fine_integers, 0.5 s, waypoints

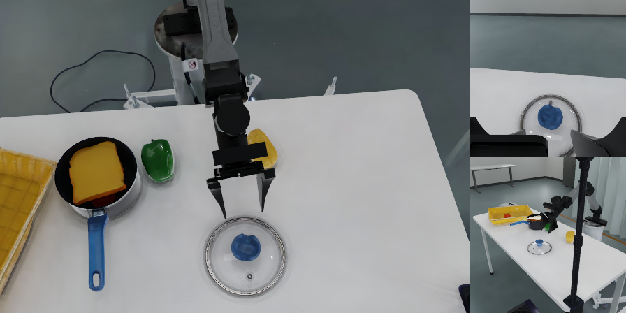R 631 1 119, 88 3 -47, 2 -100 -1, 71. Camera 973 -88 971, -48 10 -87, 18 98 1
63113,51,11894,-26743,-182,-16038,7109

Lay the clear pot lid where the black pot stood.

63466,-371,9900,-27056,34,-15861,7130
